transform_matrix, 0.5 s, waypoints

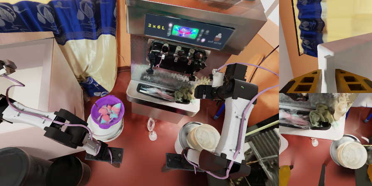R 272 -277 314, 49 -1 -87, -1 -100 1, 94. L 206 603 552, 89 23 41, 38 15 -91, 17. Camera -118 39 890, 53 3 -85, 9 -100 2
right matrix: 0.873 -0.012 0.487 0.272 -0.007 -1.000 -0.014 -0.277 0.487 0.009 -0.873 0.314; gripper: 0.094
left matrix: 0.268 0.380 0.885 0.206 -0.962 0.149 0.227 0.603 -0.046 -0.913 0.406 0.552; gripper: 0.017

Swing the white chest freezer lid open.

left matrix: 0.334 0.514 0.790 0.251 -0.942 0.193 0.273 0.614 -0.012 -0.836 0.549 0.608; gripper: 0.016
